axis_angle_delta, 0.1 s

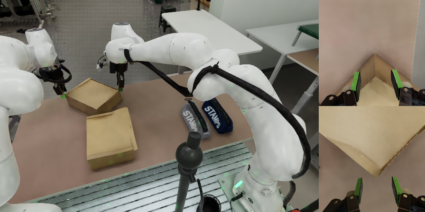R 632 59 104, 0 17 -99, 100 -3 0, 50. L 677 359 94, -1 0 -100, 100 -4 -1, 51. Camera -216 87 741, 69 -21 -69, -29 -96 0

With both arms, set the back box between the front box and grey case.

right position: 0.2 0.3 -2.6; rotation: 0.59 -0.60 0.53 0.2; gripper: 5.0
left position: 0.0 -0.6 -2.4; rotation: -0.09 -0.74 0.67 0.4; gripper: 5.0
